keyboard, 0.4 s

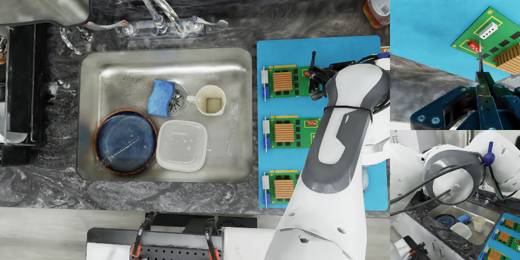R 202 793 211, -37 77 52, -82 0 -57, 4. Camera 865, -13 99 8, 99 13 0

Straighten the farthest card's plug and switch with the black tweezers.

> d1 x4
